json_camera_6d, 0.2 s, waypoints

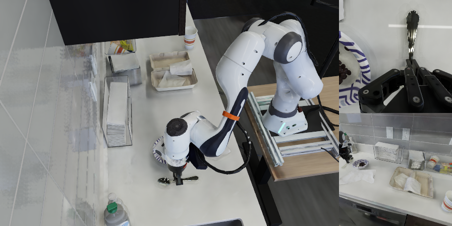R 31 274 1183, 2 66 75, 15 74 -66, 7. Camera 1284, 0 -64 -77
{"arm": {"position": [0.031, 0.274, 1.183], "rotation": [0.989, -0.126, 0.083, 0.149, 0.737, -0.659], "gripper": 0.007}}

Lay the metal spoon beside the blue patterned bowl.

{"arm": {"position": [0.021, 0.280, 1.186], "rotation": [0.990, -0.111, 0.087, 0.141, 0.758, -0.637], "gripper": 0.000}}
